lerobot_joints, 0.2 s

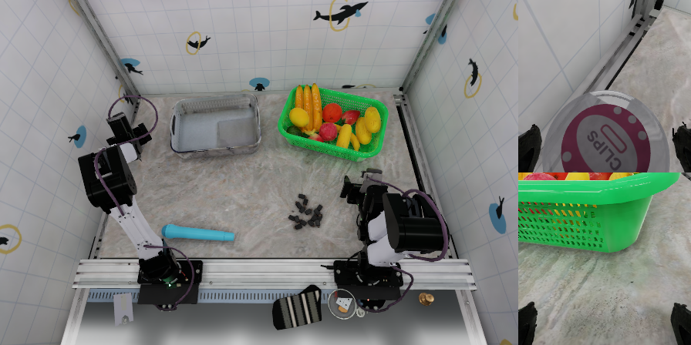R joints -1 88 0 64 1 5, 300 -318 48, 92 -5 -40, -9 -99 -8, 92. L joints 21 116 67 12 -8 -6, 488 522 75, 68 43 -59, 53 -85 0, 92. Camera -176 -29 971, 48 5 -87, 2 -100 -5
{"right_j1.pos": -0.6, "right_j2.pos": 87.8, "right_j3.pos": 0.0, "right_j4.pos": 63.9, "right_j5.pos": 0.7, "right_j6.pos": 5.4, "right_grip.pos": 100, "left_j1.pos": 20.5, "left_j2.pos": 116.4, "left_j3.pos": 67.4, "left_j4.pos": 11.7, "left_j5.pos": -8.4, "left_j6.pos": -6.1, "left_grip.pos": 100}

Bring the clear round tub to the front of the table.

{"right_j1.pos": -0.6, "right_j2.pos": 87.8, "right_j3.pos": 0.0, "right_j4.pos": 63.9, "right_j5.pos": 0.7, "right_j6.pos": 5.4, "right_grip.pos": 100, "left_j1.pos": 20.5, "left_j2.pos": 116.4, "left_j3.pos": 67.4, "left_j4.pos": 11.7, "left_j5.pos": -8.4, "left_j6.pos": -6.1, "left_grip.pos": 97}
